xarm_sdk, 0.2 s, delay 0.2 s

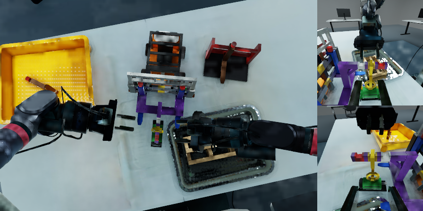R 249 -59 170, 25 87 -42, 96 -27 0, 47. L 295 85 210, -30 -94 -18, -95 30 0, 22. Camera 172 24 992, 20 -4 -98, -19 -98 0
right.set_servo_cartesian([248.5, -58.6, 170.2, 179.7, -64.9, 74.3])
right.set_gripper_position(828)
left.set_servo_cartesian([295.2, 85.1, 210.3, 179.8, -79.8, -107.5])
left.set_gripper_position(388)

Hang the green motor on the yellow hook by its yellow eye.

finish()
